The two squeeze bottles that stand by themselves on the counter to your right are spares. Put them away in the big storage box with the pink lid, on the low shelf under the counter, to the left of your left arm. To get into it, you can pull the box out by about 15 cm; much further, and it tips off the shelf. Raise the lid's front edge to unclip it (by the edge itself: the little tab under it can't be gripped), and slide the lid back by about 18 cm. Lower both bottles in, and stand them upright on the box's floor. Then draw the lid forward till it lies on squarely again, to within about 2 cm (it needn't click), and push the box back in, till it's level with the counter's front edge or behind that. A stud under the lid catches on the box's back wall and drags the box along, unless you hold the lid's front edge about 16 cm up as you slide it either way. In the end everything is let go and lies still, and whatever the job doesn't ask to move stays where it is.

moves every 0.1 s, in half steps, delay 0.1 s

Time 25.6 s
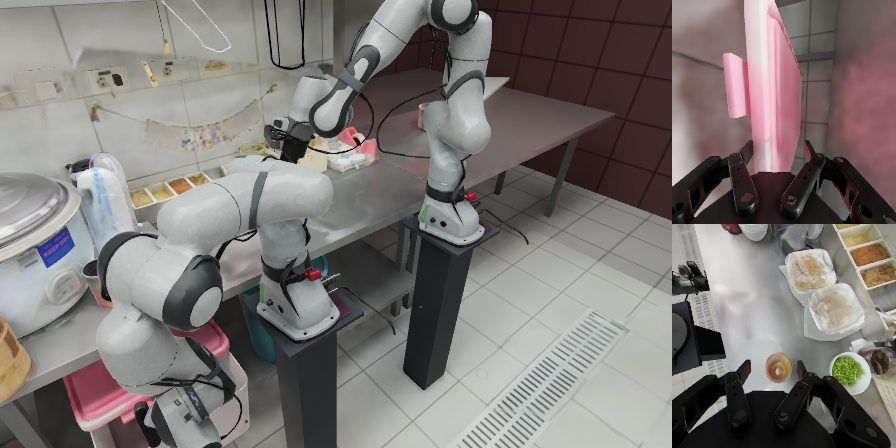C534 R455653531466594490467498594077e571525540 L377746421436525573483403519081e431607371

R557386520 L567410441482504481500
R554408517 L559408459479506479500
R545440512 L549418474479506479500
R537472509 L539440486480506480500
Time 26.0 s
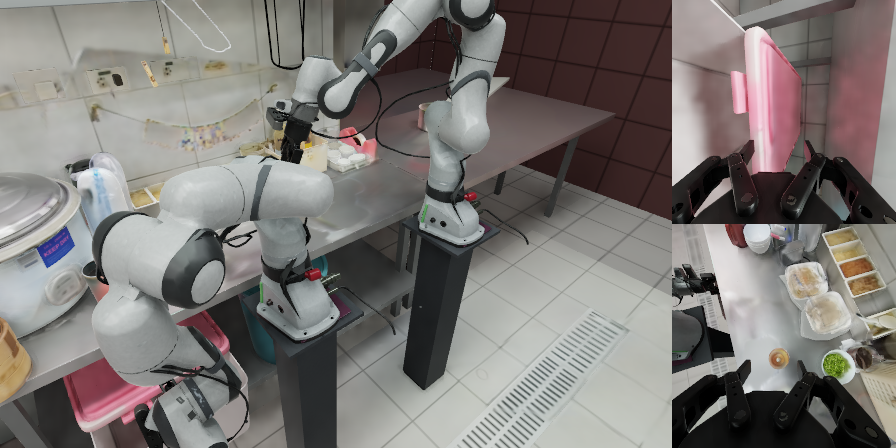C534 R458640533465593488466500594077e582524544 L384734413437532570479405525081e434594371

R529494506502504494500 L535460493483504480500
R522502508502504494500 L529478494486504483500
R518500510502504494500 L526488494487504484500
R513498509 L522492490487502484500
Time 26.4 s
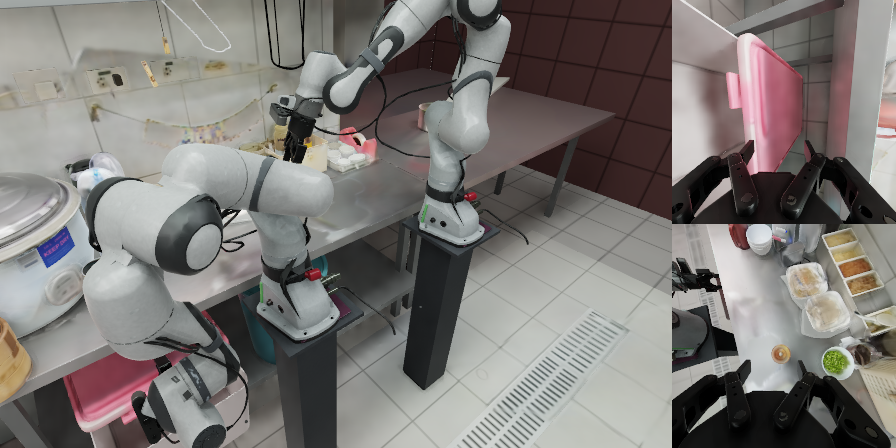C534 R461639533466593488467500594077e586524545 L387728413439538569476407529081e434583373

R510494506 L519494487487502484500
R506494502 L519492487487502484500
R503496500 L517494486489502485500
L515500486491502487500
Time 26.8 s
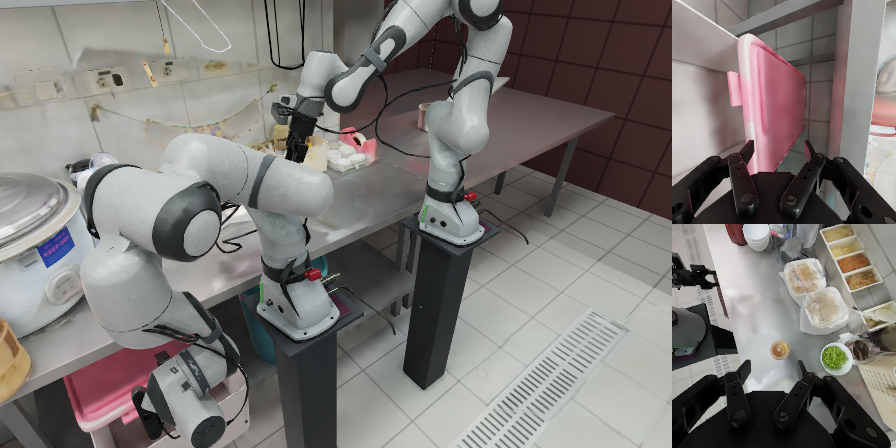C534 R462639534468594489468500595077e587524545 L388725413440542568474409532081e434578375

L513504488492502488500
L510508488494502489500
L510512488494502489500
L510512488494502489500
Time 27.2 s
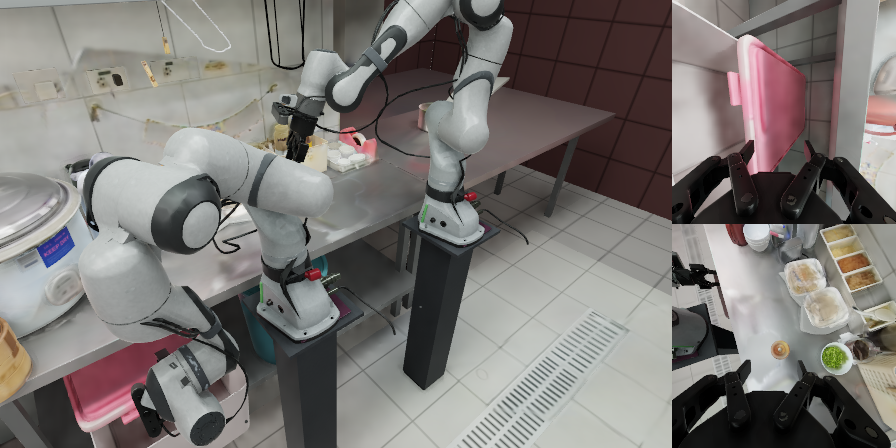C534 R462639534468594489468500595077e587524546 L389725412441543568473410534081e434576376

L508508491495502490500
L504504495498500493500
hold
hold
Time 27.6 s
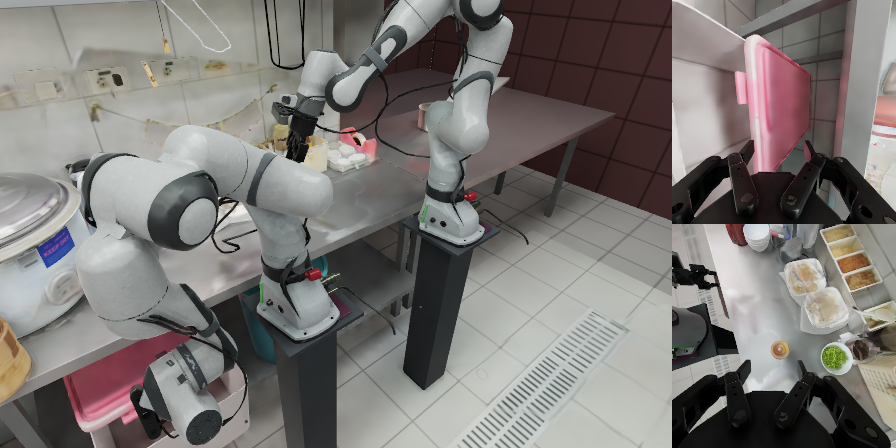C534 R462639534468594489468500595077e587524546 L390726411443547567469412536081e433575376

hold
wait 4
R519502521 L511474491491500495500
R539502544 L523450486484500488500
R555502561 L533426481478500483500
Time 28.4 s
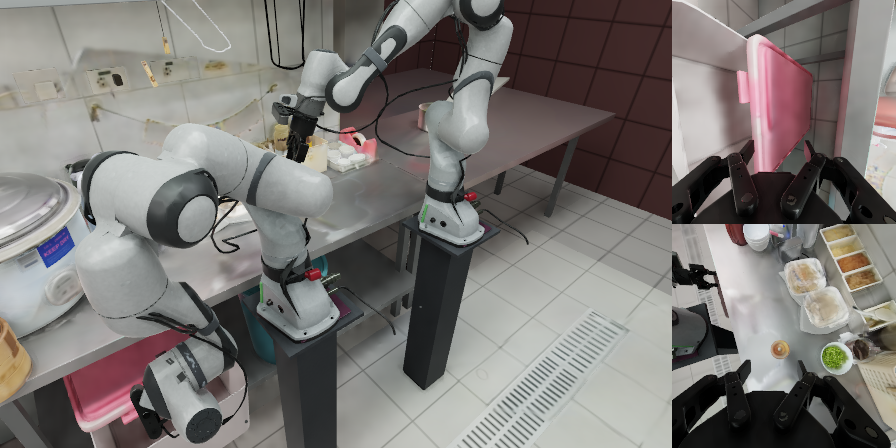C534 R463639535468594489468500595077e588524546 L391726411444549566467413537081e433573378

R569496573 L536404483474502481500
R578490575 L537392487473502476500
R580488572 L538388490471502475500
R583488569497494503500 L531398498475504471500
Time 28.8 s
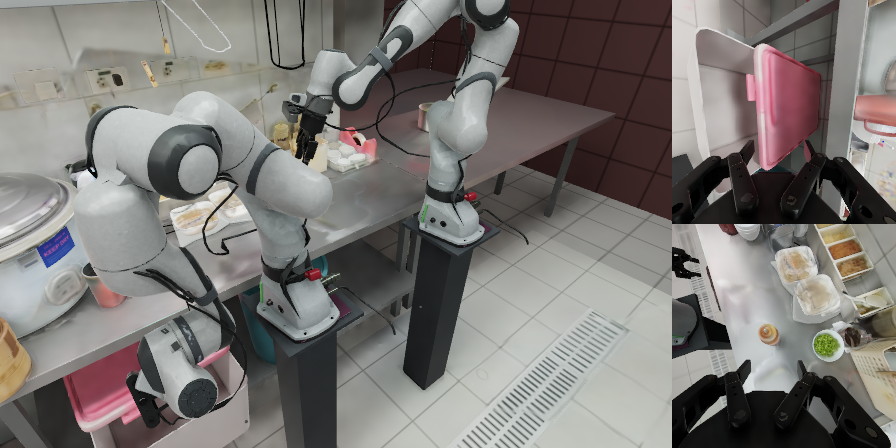C534 R471640547469594491470499595077e596525548 L396714407450564559458423548081e435556389

R584490568497494503500 L526410501479506469500
R581490565499494504500 L520424504482508469500
R581492565499494504500 L520432504483510467500
R580492564497496503500 L520436504483510467500
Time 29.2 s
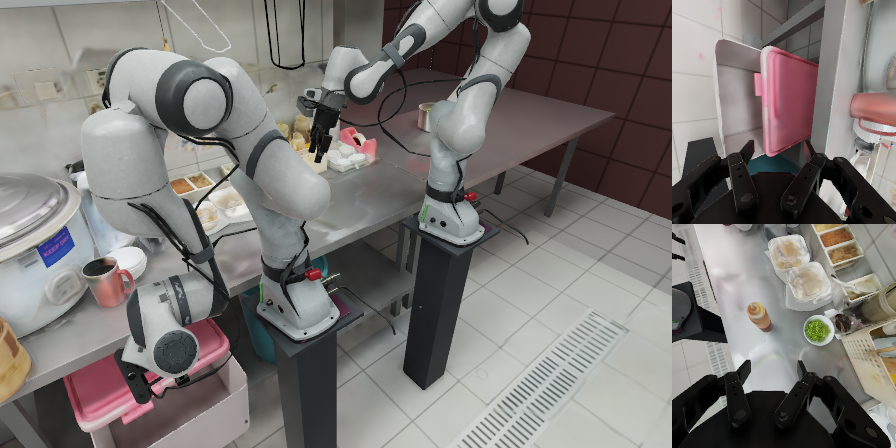C534 R482640558469595491469499595077e607527549 L398703407462576553448435556081e438540405

R578492562497496503500 L519438503483510467500
R575492563497496503500 L516438503483510467500
R575492563499494504500 L515436505485510466500
R574494561498494506500 L513438503483510467500
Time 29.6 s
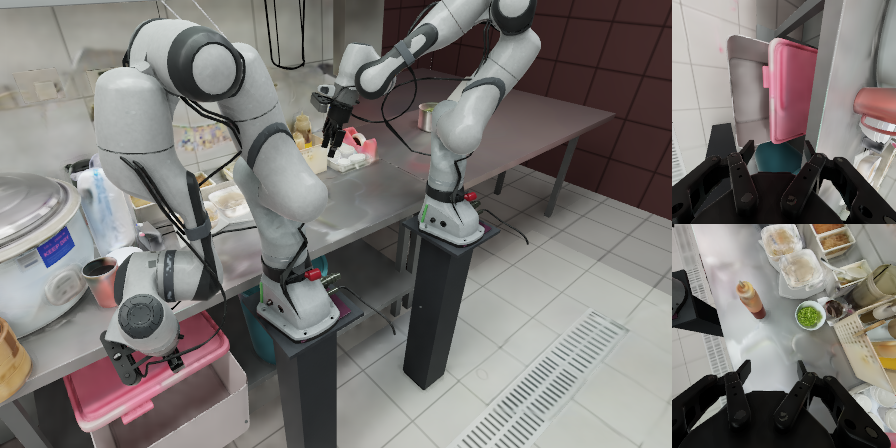C534 R491640567469595491470499595077e616529549 L400696408476584549441447561081e442533416

R574494561498494506500 L513436500483508467500
R574494561496494505500 L513438500483508467500
R572494560496494505500 L514438499482508469500
R572494560498496506500 L512438505485508468500
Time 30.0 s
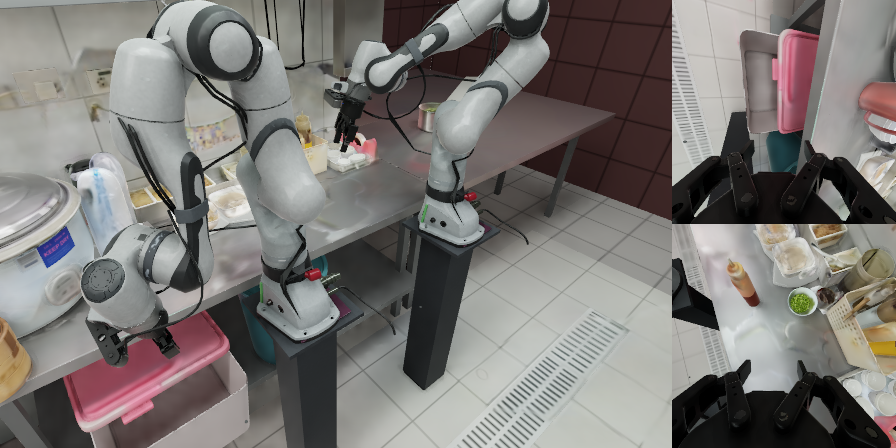C534 R502640580469595490469500595077e625533546 L401687408495591541435465568081e449528427

R571494559499496504500 L512438510486510467500
R569496557499494504500 L512438510488510465500
R568496559499494504500 L508440512488510465500
R567496560498494506500 L502442513486510464500
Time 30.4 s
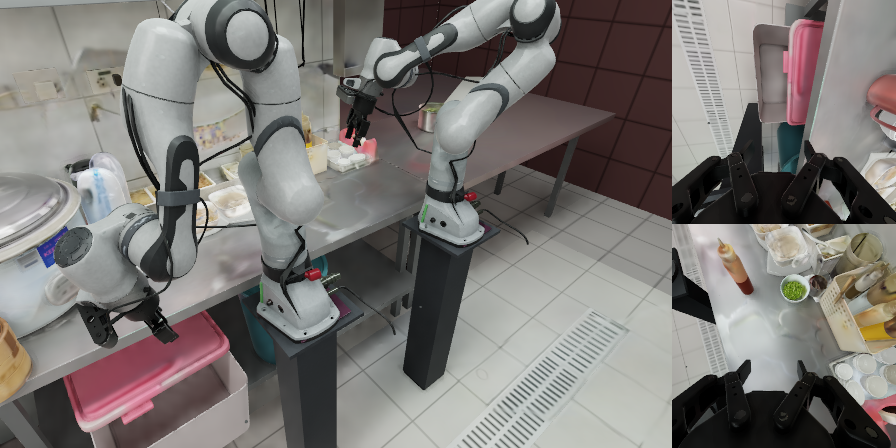C534 R513640590469595491470499595077e631536543 L403679410511593535433481572081e454525434

R565496562498494506500 L496444510486510464500
R567494563499494504500 L490440518487508473500
R568492565499494504500 L486434525487504481500
R567492563499496504500 L485430529488504487500
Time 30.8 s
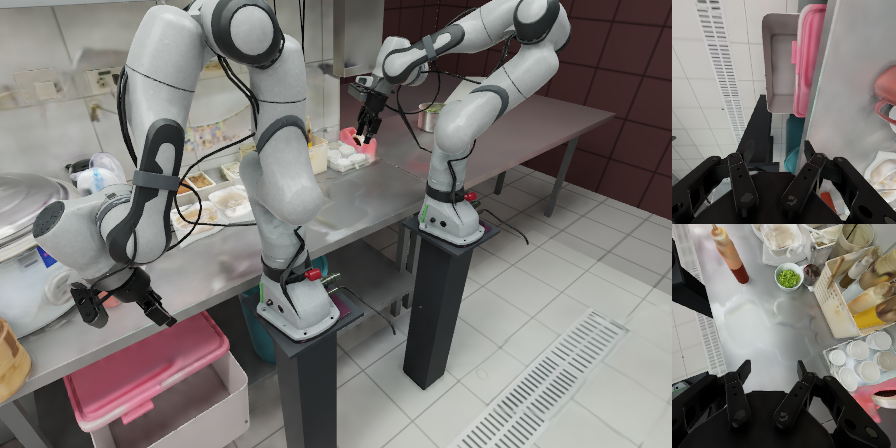C534 R523641600469595490469500595077e634538540 L402673414524593529433494574081e458524439

R568492565499496504500 L483430541488502492500
R571492564499494504500 L477430551487502497500
R570492563499494504500 L473432559487500502500
R571494561499494504500 L471436567488498505500
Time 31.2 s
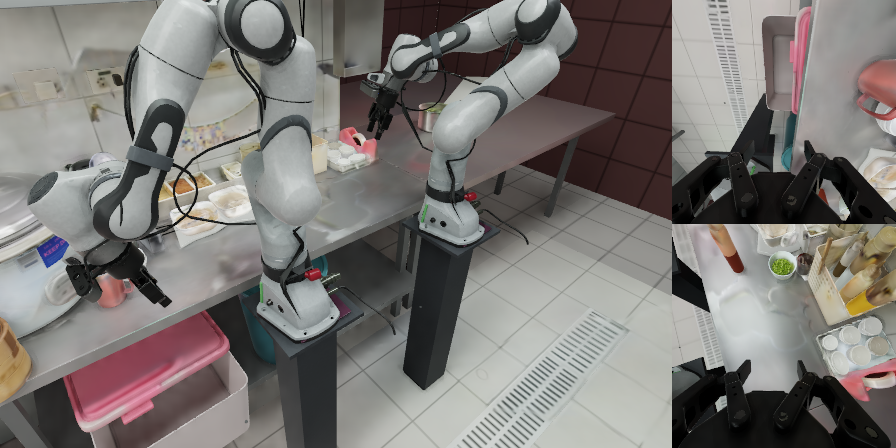C534 R534640609469594490470500595077e636540537 L398664421524594523433499574081e465524445

R572494560499494504500 L473440574489498506500
R574496558497494503500 L477444575491496508500
R577496558 L482448579491496508500
R579496558 L485448582491496508500
